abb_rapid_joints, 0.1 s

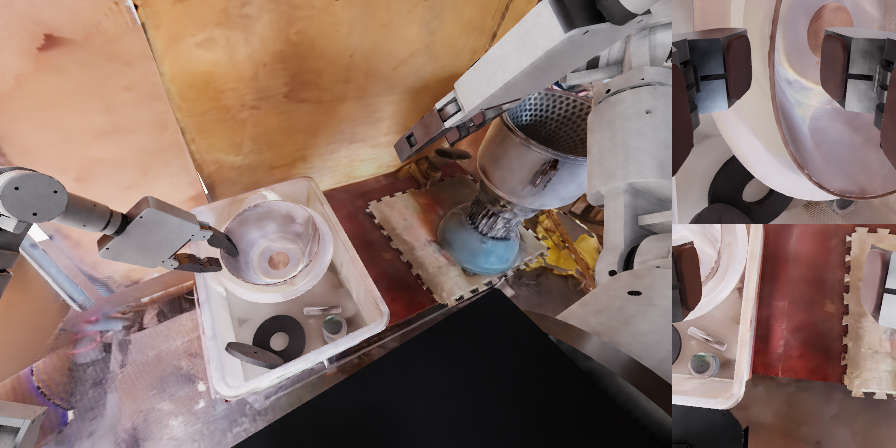R joints -147 -51 42 106 -76 128 72, 380 -399 657, 56 3 -83, -1 -100 -5, 101. L joints -135 -95 131 -80 -44 89 -51, 609 15 291, 9 -50 -86, -5 -86 50, 52. Torso joints 72. Base. Head -29 48. Camera 54 -29 956, 58 -32 -75, -48 -88 0
T_ROB_R: MoveAbsJ [-147.1,-51.3,42.5,106.1,-76.4,128.1,72.2], vmax, fine, tool0;
T_ROB_R: g_MoveTo 101.0;
T_ROB_L: MoveAbsJ [-135.4,-95.1,130.7,-79.8,-44.0,89.5,-51.3], vmax, fine, tool0;
T_ROB_L: g_MoveTo 52.3;
Set_torso [72.0];
Set_base [0.0,0.0,0.0];
Set_head [-28.9,48.1];

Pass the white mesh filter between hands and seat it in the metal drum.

T_ROB_L: MoveAbsJ [-134.9,-95.7,131.0,-78.5,-43.6,88.0,-50.6], vmax, fine, tool0;
T_ROB_L: g_MoveTo 35.4;
